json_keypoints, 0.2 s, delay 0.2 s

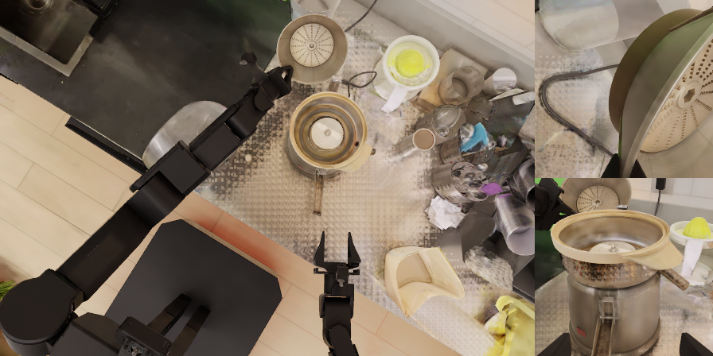R 432 -237 271, 87 48 -13, 48 -87 0, 59. L 744 80 211, 87 -10 -48, 38 -47 80, 4. Camera 386 -72 1392, 7 4 -100, 52 -86 0
{"right": {"points": [328.2, -294.9, 286.6, 413.1, -202.6, 270.8, 451.4, -271.9, 271.0]}, "left": {"points": [639.4, 92.6, 268.5, 748.7, 74.4, 220.8, 739.4, 85.8, 201.4]}}

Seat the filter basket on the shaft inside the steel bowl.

{"right": {"points": [328.2, -294.9, 286.5, 412.9, -202.4, 270.8, 451.6, -272.0, 271.1]}, "left": {"points": [639.2, 92.5, 270.2, 747.9, 75.4, 221.2, 740.3, 84.7, 205.3]}}
